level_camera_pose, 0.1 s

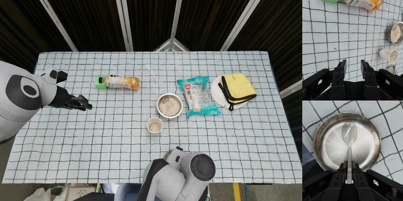R 156 814 -9, 4 100 -2, 49 0 87, 8. L -268 659 226, 47 88 1, 88 -47 1, 30. Camera 851, 1 93 36, 100 -1 0
R539704248504600498549500587008 L433665306547588501588453501030

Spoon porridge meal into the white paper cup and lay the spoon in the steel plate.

R539704248504600499549499587000
